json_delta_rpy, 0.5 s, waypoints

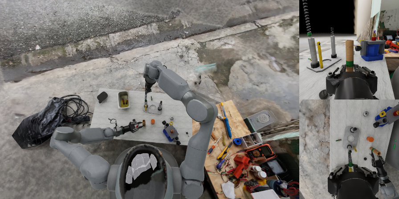R 552 48 532, -1 18 -98, -100 -8 0, 14. L 374 53 285, 41 -89 -21, -91 -42 1, 25. Camera 61 -6 1553, 39 2 -92, 8 -100 1

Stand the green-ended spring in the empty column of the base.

{"right": {"position": {"x": -2.2, "y": 0.8, "z": -59.7}, "rotation": {"roll": -0.4, "pitch": -0.3, "yaw": 0.0}, "grip": 0.00}, "left": {"position": {"x": -0.2, "y": -0.1, "z": 0.0}, "rotation": {"roll": 0.0, "pitch": 0.0, "yaw": -0.1}, "grip": 0.00}}
